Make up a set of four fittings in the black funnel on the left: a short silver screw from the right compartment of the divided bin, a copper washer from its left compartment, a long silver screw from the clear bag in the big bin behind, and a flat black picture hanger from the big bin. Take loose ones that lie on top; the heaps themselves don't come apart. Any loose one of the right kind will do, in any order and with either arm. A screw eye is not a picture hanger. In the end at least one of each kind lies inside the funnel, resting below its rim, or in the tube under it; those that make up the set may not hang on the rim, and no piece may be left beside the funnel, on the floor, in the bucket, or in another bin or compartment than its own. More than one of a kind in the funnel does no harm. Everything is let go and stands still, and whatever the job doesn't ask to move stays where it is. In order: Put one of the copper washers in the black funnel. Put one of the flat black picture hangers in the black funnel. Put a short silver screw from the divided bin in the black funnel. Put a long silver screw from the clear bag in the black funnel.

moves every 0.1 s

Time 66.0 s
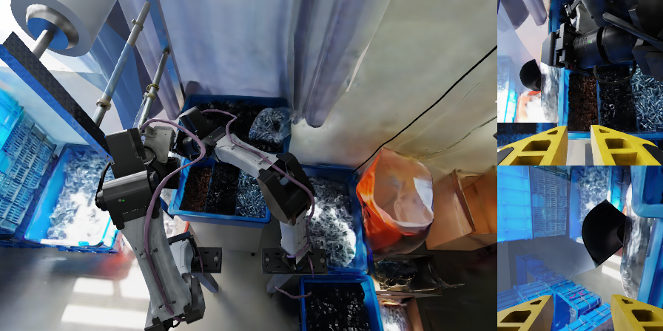C560 R443691370429566524569573504040 L456646333504574567600501492016

R510514496495500497500
R510514496495500497500
R508512497496500497500
R505507497
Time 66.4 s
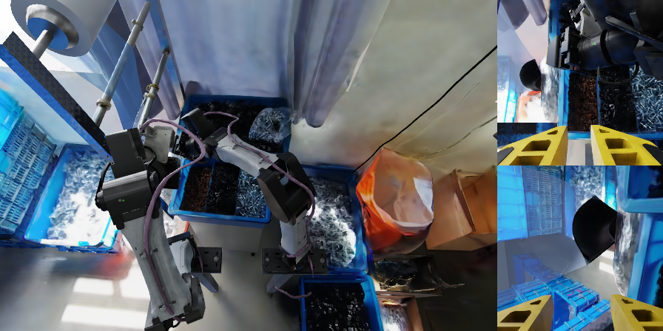C560 R445694370430568522570571501040 L456646333504574567600501492016

R502503498
hold
hold
hold
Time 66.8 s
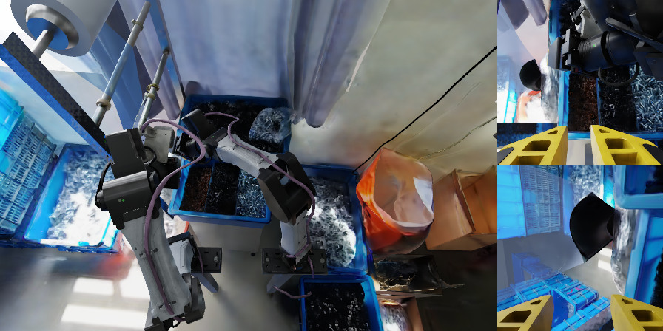C560 R446694369431569521571571501040 L456646333504574567600501492016

hold
hold
hold
hold
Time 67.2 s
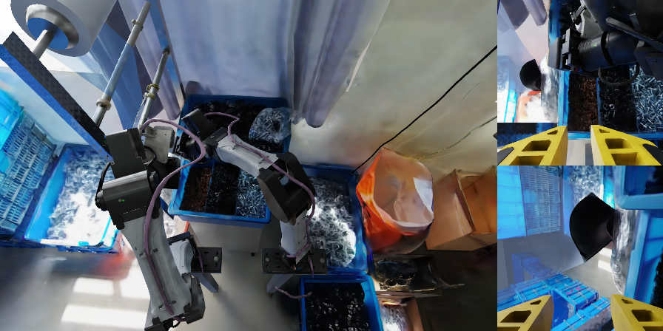C560 R446694369431569521571571501040 L456646333504574567600501492016

hold
hold
hold
hold
